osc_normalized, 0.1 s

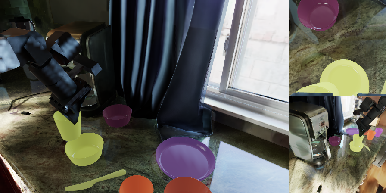R 446 72 150, 47 5 -88, -2 -100 -7, 2. Camera 233 -391 474, 66 58 -47, 66 -75 0

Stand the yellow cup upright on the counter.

[-0.037, 0.076, 0.015, -0.001, 0.000, 0.046, 1.00]
